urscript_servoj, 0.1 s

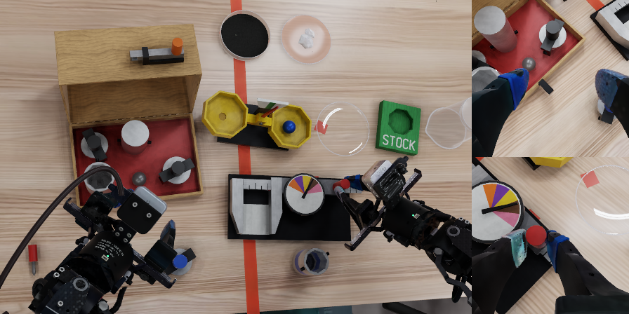R joints 15 50 -61 77 41 8 -3, 276 -141 48, 53 48 -70, 67 -74 0, 16. L joints 9 -64 39 100 -44 -5 3, 235 166 106, 57 -48 -67, -63 -78 3, 61. Camera 152 207 873, 20 -20 -96, -4 -98 20
servoj([0.2588, 0.8776, -1.0647, 1.3462, 0.7079, 0.1375, -0.0445]) # right
rq_move(210) # right
servoj([0.1655, -1.1099, 0.6766, 1.7415, -0.7662, -0.0891, 0.0604]) # left
rq_move(84) # left

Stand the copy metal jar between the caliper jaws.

rq_move(255) # right
servoj([0.1962, -1.1275, 0.6205, 1.7028, -0.8003, -0.0980, 0.0484]) # left
rq_move(82) # left
